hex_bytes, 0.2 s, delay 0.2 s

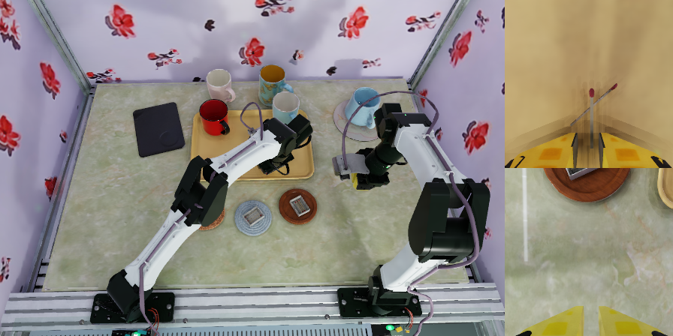R 277 835 446, -26 96 -3, -11 0 99, 9. L 50 938 564, -14 94 31, 86 -4 51, 15. Camera 955, 0 86 51, 100 0 0

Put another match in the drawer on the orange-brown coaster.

800800800800800800E738008007F47FA806801FFF
